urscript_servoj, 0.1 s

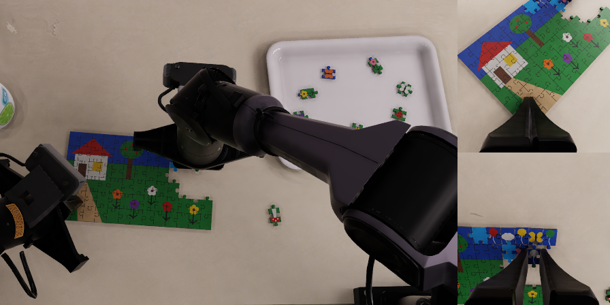R joints 53 119 -67 4 46 49, 219 -27 20, -1 -1 -100, -2 -100 1, 13. L joints -50 84 -8 1 -14 -1, 150 136 15, 33 -41 -85, -74 -67 3, 0. Camera -6 4 836, 28 -9 -96, 2 -100 9
servoj([0.9169, 2.0812, -1.1677, 0.0620, 0.7972, 0.8537]) # right
rq_move(221) # right
servoj([-0.8721, 1.4679, -0.1310, 0.0244, -0.2362, -0.0191]) # left
rq_move(255) # left

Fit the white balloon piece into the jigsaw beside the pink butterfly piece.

servoj([0.9158, 2.0797, -1.1493, 0.0631, 0.7765, 0.8535]) # right
rq_move(238) # right
servoj([-0.8799, 1.4744, -0.1221, -0.0237, -0.2169, 0.0159]) # left
